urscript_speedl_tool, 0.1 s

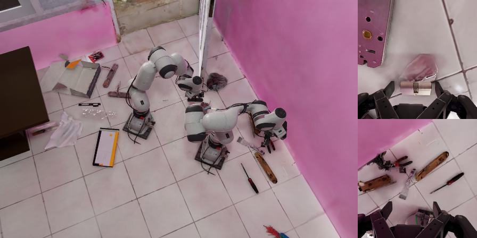R 579 1900 810, 0 100 -1, -19 -1 -98, 89. L 139 2211 1296, -1 99 17, -100 -2 3, 89. Camera 2214, 1 90 45, 100 -1 0

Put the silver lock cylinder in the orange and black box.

speedl(in_tool([0.000, 0.000, 0.000, 0.00, 0.00, 0.00]), a=5) # right
rq_move(0) # right
speedl(in_tool([0.000, 0.000, 0.000, 0.00, 0.00, 0.00]), a=5) # left
rq_move(12) # left
